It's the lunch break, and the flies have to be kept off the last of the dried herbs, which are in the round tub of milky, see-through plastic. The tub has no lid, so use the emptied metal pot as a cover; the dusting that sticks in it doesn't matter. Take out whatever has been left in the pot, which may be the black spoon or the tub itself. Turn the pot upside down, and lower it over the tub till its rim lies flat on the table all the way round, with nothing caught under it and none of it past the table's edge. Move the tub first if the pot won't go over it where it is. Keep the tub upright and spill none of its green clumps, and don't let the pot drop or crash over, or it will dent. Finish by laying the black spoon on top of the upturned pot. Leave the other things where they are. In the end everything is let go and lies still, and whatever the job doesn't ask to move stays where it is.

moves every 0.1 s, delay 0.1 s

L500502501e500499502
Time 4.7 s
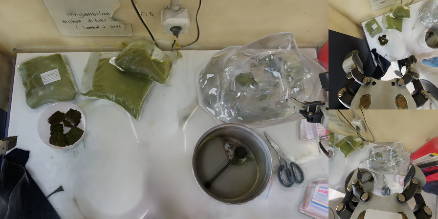C574 R586682316475559576595502530121e634687210 L418646284513583554597501475120e400611175

L499506505498500502500e501497507
L497513509496501505500e502493515
L497520514494502506500e504490522
L497527518492503507500e505488529
L497534520491504509500e505489536
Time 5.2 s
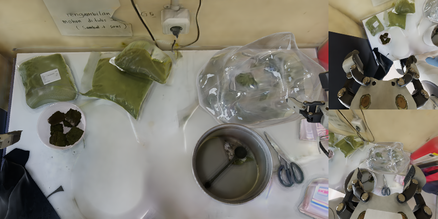C574 R586682316475559576595502530121e634687210 L416654290508588547596507472120e401608184

L499540522490505510500e505490541
L501547522488507510500e506493547
L502553522487508510500e506496552
L504559520486509510500e507501555
L507565517486511509500e507507557
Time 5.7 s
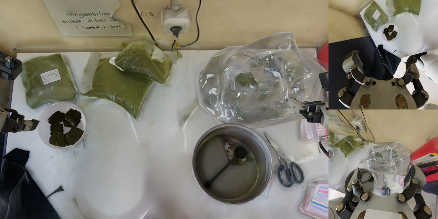C574 R586682316475559576595502530121e634687210 L416675300496595531590517460120e404605204

L510569513486512507500e506513557
L512572508485512506500e506519556
L515573503485512504500e506524554
L517573498486512503500e506528550
L517570493487512502500e505531544
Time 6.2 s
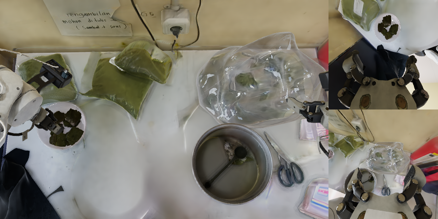C574 R586682316475559576595502530121e634687210 L422713305488599507576514436120e408615232

L518565489487511500500e505532539
L517559487489510499500e505531533
L516551487491509499500e504529526
L514541486492507499500e503525520
L511530489494505499500e503519515
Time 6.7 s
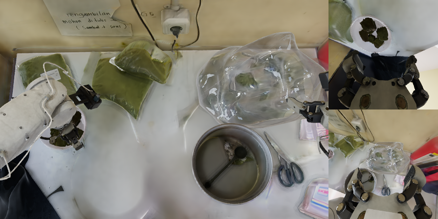C574 R586682316475559576595502530121e634687210 L429741298488599492564501423120e410628248

L507518493496503499500e502511508
L503507498e501505504
hold
hold
hold
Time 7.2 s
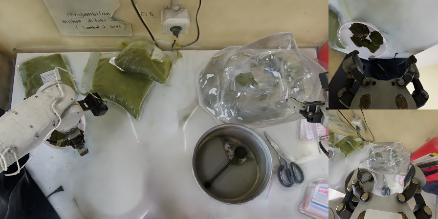C574 R586682316475559576595502530121e634687210 L431745297489599488562498421120e410632251

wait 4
L500502499500498501460
L499504497500497501460
L499507496499497501460
L499509495499497501460
L497512495499497501460
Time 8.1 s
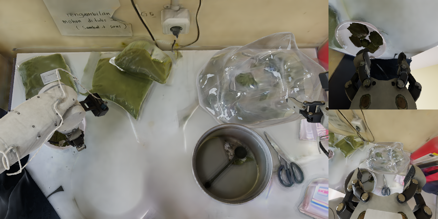C574 R586682316475559576595502530121e634687210 L431747296488598488564499423069e411633252

L497514495499497501468
L497513496499498501484
L497513497499499500495
L497514497
L496515496
